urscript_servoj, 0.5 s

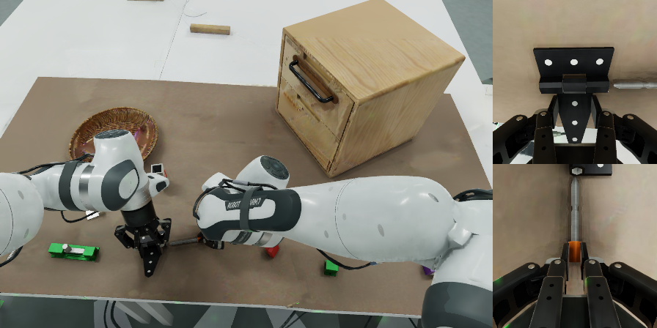R joints 27 16 24 -128 50 155 -95, 339 131 20, -11 51 -85, 98 20 -1, 14. L joints -17 -11 1 -151 -14 117 -16, 292 261 24, -41 -10 -91, 20 -98 2, 44. Camera -2 -3 862, 57 3 -82, 5 -100 0
servoj([0.4763, 0.2722, 0.4181, -2.2405, 0.8780, 2.6986, -1.6506]) # right
rq_move(215) # right
servoj([-0.2945, -0.1941, 0.0160, -2.6362, -0.2443, 2.0404, -0.2853]) # left
rq_move(129) # left

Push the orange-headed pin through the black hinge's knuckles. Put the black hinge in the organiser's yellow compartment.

servoj([0.5110, 0.2966, 0.4153, -2.2143, 0.8610, 2.7313, -1.5953]) # right
rq_move(247) # right
rq_move(159) # left
